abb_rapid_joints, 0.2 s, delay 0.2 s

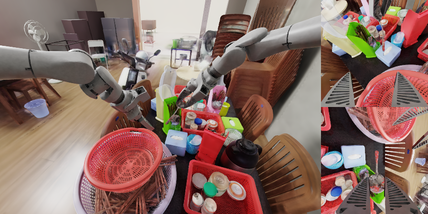R joints 71 -39 -138 -84 1 32 26, 641 -85 346, 31 43 -85, 22 83 51, 41. L joints -59 62 115 -124 -83 48 6, 562 102 300, 45 -33 -83, -83 -50 -25, 119. Base. Camera 53 25 746, 81 1 -58, 1 -100 1
T_ROB_R: MoveAbsJ [71.4,-39.0,-138.0,-83.8,1.3,32.2,25.8], vmax, fine, tool0;
T_ROB_R: g_MoveTo 41.1;
T_ROB_L: MoveAbsJ [-59.0,62.1,115.2,-124.5,-83.3,47.7,6.3], vmax, fine, tool0;
T_ROB_L: g_MoveTo 119.1;
Set_base [0.0,0.0,0.0];

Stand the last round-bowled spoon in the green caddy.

T_ROB_R: MoveAbsJ [73.5,-39.5,-138.7,-87.5,-9.8,30.4,21.1], vmax, fine, tool0;
T_ROB_R: g_MoveTo 0.0;
T_ROB_L: MoveAbsJ [-58.1,66.3,116.5,-123.4,-78.6,44.0,0.2], vmax, fine, tool0;
T_ROB_L: g_MoveTo 120.0;
